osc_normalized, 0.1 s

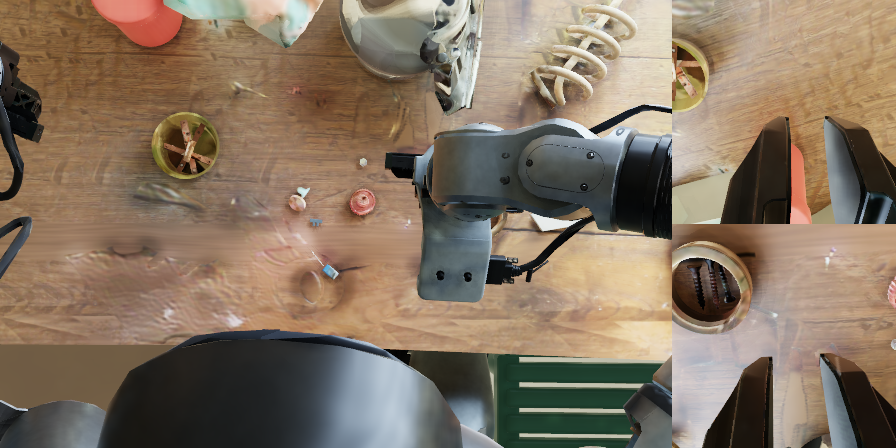R 200 -87 70, 0 0 -100, 4 100 0, 17. L 244 250 142, -1 0 -100, 31 95 0, 14. Camera 141 -4 705, 4 1 -100, 5 -100 -1

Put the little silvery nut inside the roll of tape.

[0.003, 0.003, -0.003, 0.000, 0.000, 0.000, 0.57, 0.000, 0.000, 0.000, 0.000, 0.000, 0.000, 0.65]
